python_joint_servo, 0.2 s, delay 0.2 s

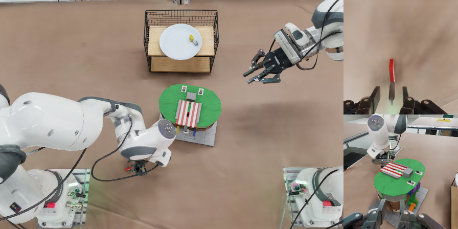R joints 16 -7 -4 -140 61 105 -131, 364 -230 280, -27 82 -50, 95 32 1, 23. L joints -42 12 -29 -144 3 125 -6, 84 224 49, -20 46 -86, -93 -38 1, 35. Camera -41 28 1065, 32 2 -95, -1 -100 -3
right.servo_j([0.276, -0.127, -0.070, -2.440, 1.069, 1.832, -2.292])
right.gripper.move(0.023)
left.servo_j([-0.739, 0.218, -0.502, -2.515, 0.050, 2.187, -0.105])
left.gripper.move(0.035)

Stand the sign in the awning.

right.gripper.move(0.024)
left.servo_j([-0.739, 0.212, -0.503, -2.516, 0.047, 2.178, -0.103])
left.gripper.move(0.000)
